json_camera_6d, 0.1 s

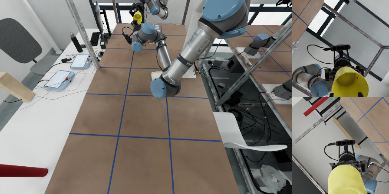R -67 -721 1005, 0 84 -55, 65 41 63, 62. L -67 -615 954, -1 -86 50, -58 -40 -70, 42. Camera 914, -1 -58 -82
{"right": {"position": [-0.067, -0.721, 1.005], "rotation": [-0.757, 0.360, 0.546, 0.654, 0.413, 0.634], "gripper": 0.062}, "left": {"position": [-0.067, -0.615, 0.954], "rotation": [-0.812, 0.305, 0.498, -0.584, -0.402, -0.705], "gripper": 0.042}}

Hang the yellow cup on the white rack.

{"right": {"position": [-0.028, -0.736, 1.067], "rotation": [-0.741, 0.386, 0.550, 0.654, 0.227, 0.722], "gripper": 0.040}, "left": {"position": [-0.067, -0.615, 0.955], "rotation": [-0.812, 0.305, 0.498, -0.584, -0.401, -0.706], "gripper": 0.042}}
